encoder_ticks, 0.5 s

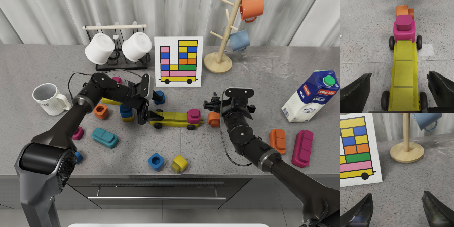R joints 23 89 -54 74 -24 -56, 441 -185 127, 93 0 -36, -4 -99 -10, 63. L joints -15 118 -99 -58 68 99, 420 36 82, 8 -79 -61, -100 -3 -9, 63. Camera -3 5 697, 55 -1 -84, 0 -100 1
2306,3059,1431,2886,1774,1415,63,1882,3389,922,1386,2820,3174,63

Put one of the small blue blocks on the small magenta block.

2151,2973,1465,2752,1913,1501,64,1968,3275,1000,1451,2818,3101,47
